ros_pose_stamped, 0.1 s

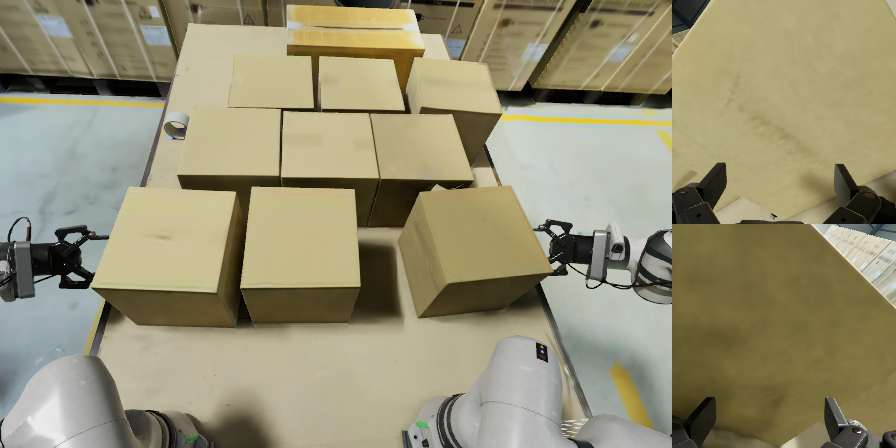R 423 -600 142, 28 90 -32, 78 -2 62, 89. L 414 489 136, 22 -93 -30, -73 5 -68, 89. Camera -29 17 971, 53 -10 -84, -6 -100 8
right_pose: {position: {x: 0.4231, y: -0.6003, z: 0.1419}, orientation: {x: -0.444, y: -0.681, z: -0.561, w: 0.157}}
right_gripper: {position: 0.0891}
left_pose: {position: {x: 0.4138, y: 0.4894, z: 0.1364}, orientation: {x: 0.390, y: -0.707, z: 0.568, w: 0.159}}
left_gripper: {position: 0.0892}

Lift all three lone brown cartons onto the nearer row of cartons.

right_pose: {position: {x: 0.4217, y: -0.5767, z: 0.1267}, orientation: {x: -0.408, y: -0.697, z: -0.566, w: 0.162}}
left_pose: {position: {x: 0.4106, y: 0.4653, z: 0.1220}, orientation: {x: 0.391, y: -0.706, z: 0.568, w: 0.159}}
